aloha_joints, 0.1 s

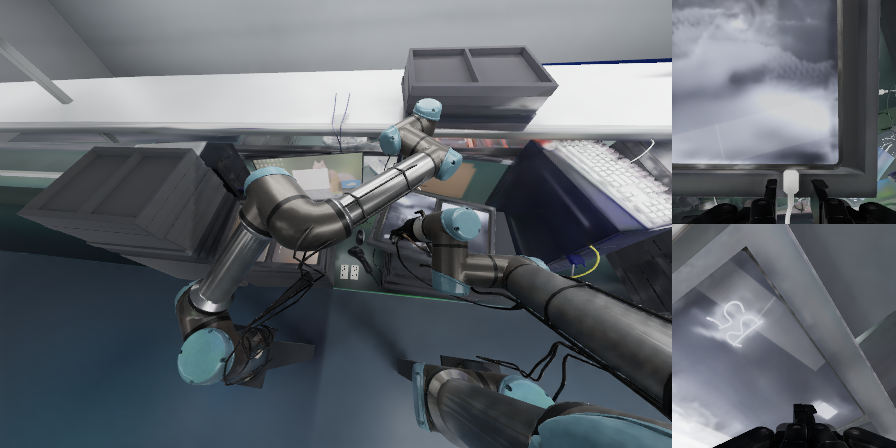R joints 91 -91 139 -163 -71 -35, 442 -122 373, 38 33 -86, -65 76 0, 1. L joints 43 -35 38 -93 -90 -32, 672 -170 388, 0 0 -100, 25 97 0, 28. Camera 62 -12 1033, 51 14 -85, 13 -99 -9
[0.755, -0.615, 0.671, -1.631, -1.575, -0.562, 0.32, 1.592, -1.587, 2.434, -2.839, -1.243, -0.616, 0.01]

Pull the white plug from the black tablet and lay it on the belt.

[0.754, -0.607, 0.695, -1.658, -1.574, -0.563, 0.31, 1.592, -1.564, 2.443, -2.872, -1.243, -0.616, 0.00]
